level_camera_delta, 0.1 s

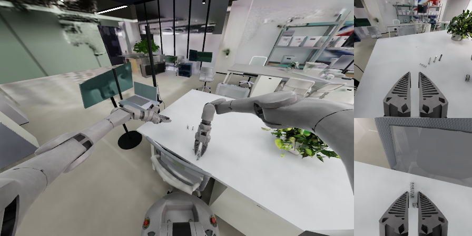R 157 645 399, -12 94 -32, -94 0 35, 31. L -68 537 653, 71 54 45, 53 0 -85, 28. Base. Camera 666, 0 62 78, 100 0 0

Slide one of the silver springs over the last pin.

R501501499500500500502 L500500500500500500502 B500500500
